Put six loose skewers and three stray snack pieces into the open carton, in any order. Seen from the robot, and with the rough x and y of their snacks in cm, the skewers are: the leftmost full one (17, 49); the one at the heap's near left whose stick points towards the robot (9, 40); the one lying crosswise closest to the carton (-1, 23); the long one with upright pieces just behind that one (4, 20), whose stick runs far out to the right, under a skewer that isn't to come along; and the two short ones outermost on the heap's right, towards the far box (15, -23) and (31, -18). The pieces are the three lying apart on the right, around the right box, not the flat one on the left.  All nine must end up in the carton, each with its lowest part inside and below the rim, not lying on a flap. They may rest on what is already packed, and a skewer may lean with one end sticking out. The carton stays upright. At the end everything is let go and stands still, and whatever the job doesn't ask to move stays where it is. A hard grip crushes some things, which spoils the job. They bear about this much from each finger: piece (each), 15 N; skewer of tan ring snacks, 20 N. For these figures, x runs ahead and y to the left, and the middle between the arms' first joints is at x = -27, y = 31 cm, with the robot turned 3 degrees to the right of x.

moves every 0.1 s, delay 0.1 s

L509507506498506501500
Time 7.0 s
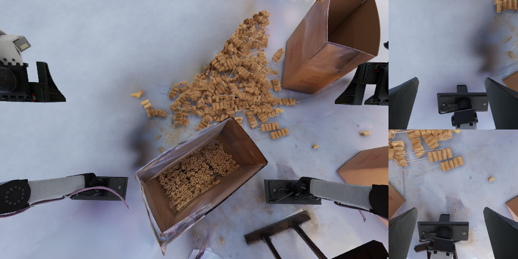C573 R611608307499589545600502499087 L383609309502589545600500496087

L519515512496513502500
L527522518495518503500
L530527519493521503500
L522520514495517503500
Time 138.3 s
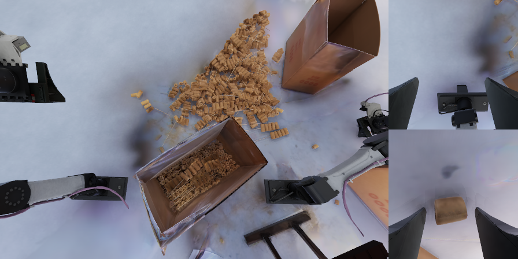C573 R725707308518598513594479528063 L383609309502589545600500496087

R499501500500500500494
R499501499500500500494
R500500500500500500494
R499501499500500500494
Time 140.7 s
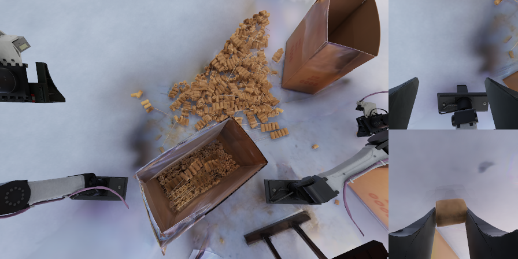C573 R713701307508599507593490535036 L383609309502589545600500496087

R448433519502488501500
R467452512502492500500
R485468508503496499500
R497480504503498499500
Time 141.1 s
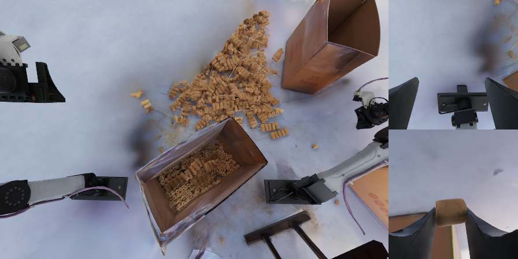C573 R698686313504600507589493546036 L383609309502589545600500496087

R499483500
R501482501
R501482501502500498500
R502483502503500497500
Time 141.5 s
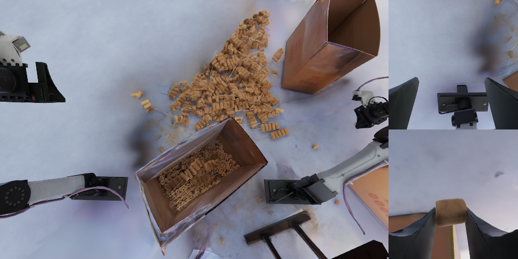C573 R697686313503600507588494547036 L383609309502589545600500496087

R503484502503501497500
R502490501
R501498500
R501503499
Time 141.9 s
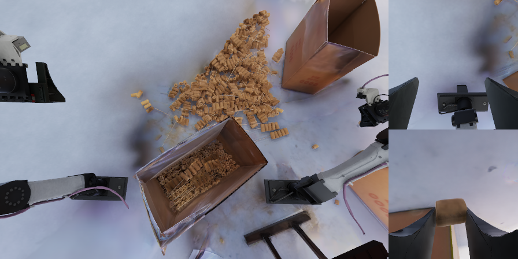C573 R697681313505599509588491547036 L383609309502589545600500496087

R500503499
R500503499
R500503499
R500503499
R500503499
R499503500
R499503500
R499503500
R487495501499498501500
R475487502498495502500
R460473504499492502500
R449457511500489501500
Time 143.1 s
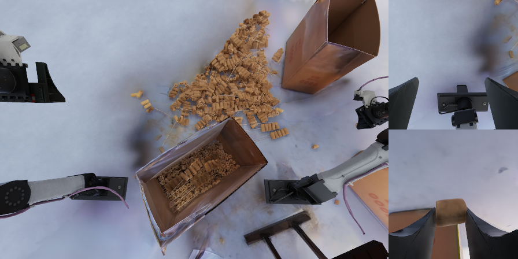C573 R693682311502600506588496547036 L383609309502589545600500496087

R449454512502488500500
R455461511502489500500
R459471505501491501500
R469481502500493501500
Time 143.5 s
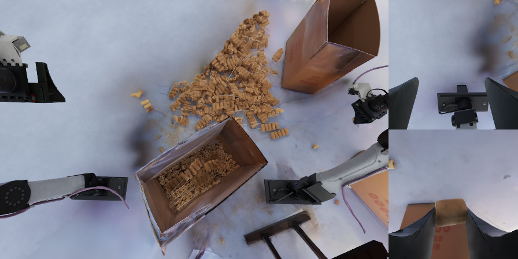C573 R677670314500600507582496557036 L383609309502589545600500496087

R468481502500493501500
R465478502501492501500
R459474503501491501500
R467477504502493500500
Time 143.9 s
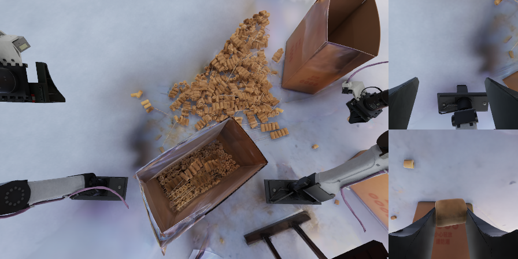C573 R667665313497600505578499562036 L383609309502589545600500496087

R467478503502493501500
R464480500501493501500
R459478499500492501500
R466480501501494501500
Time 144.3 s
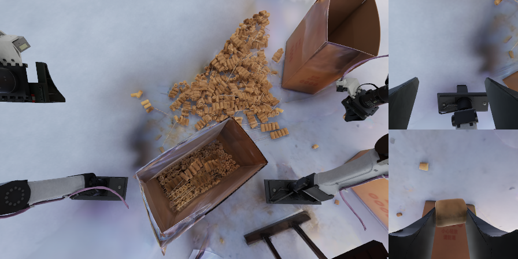C573 R656659313496600505573500568036 L383609309502589545600500496087

R467480500502494501500
R464481497502494501500
R458479496501492501500
R466481499502493501500
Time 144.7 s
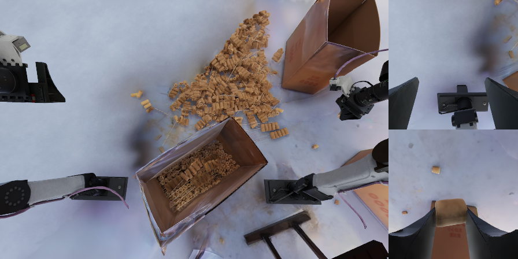C573 R645653312495600505568500573036 L383609309502589545600500496087

R467482498502494501500
R464484495501494502500
R457482494501492502500
R466484497502494501500
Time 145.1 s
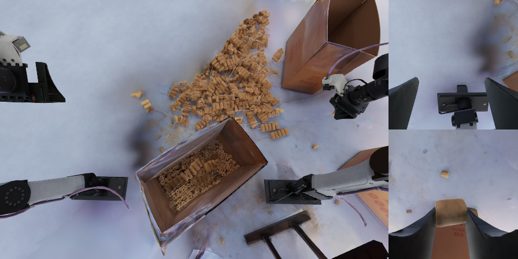C573 R634648311493600506563500578036 L383609309502589545600500496087

R466484496502494501500
R464484493501494502500
R458483491501492502500
R466485494502494501500
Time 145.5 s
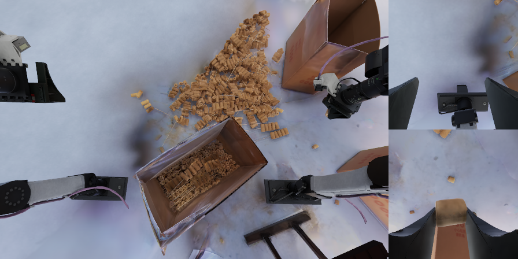C573 R623643310492599507557499582036 L383609309502589545600500496087

R466485493502494501500
R464485491501493502500
R459484489501492502500
R467486491502494502500
